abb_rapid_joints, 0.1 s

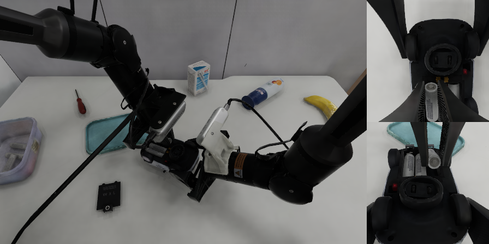R joints 39 113 -22 -17 -59 -8, 244 -25 68, 46 74 -49, 87 -48 8, 80. L joints -34 113 -76 -25 53 100, 279 15 99, -13 -36 -92, -87 49 -7, 12. Camera 3 -15 465, 66 -2 -75, -2 -100 1
T_ROB_R: MoveAbsJ [38.6,113.3,-21.7,-17.4,-58.7,-7.8], vmax, fine, tool0;
T_ROB_R: g_MoveTo 79.7;
T_ROB_L: MoveAbsJ [-34.0,112.6,-76.3,-25.4,53.4,100.5], vmax, fine, tool0;
T_ROB_L: g_MoveTo 12.5;

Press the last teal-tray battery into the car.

T_ROB_R: g_MoveTo 38.5;
T_ROB_L: MoveAbsJ [-34.1,113.4,-75.1,-26.1,51.1,101.8], vmax, fine, tool0;
T_ROB_L: g_MoveTo 0.0;
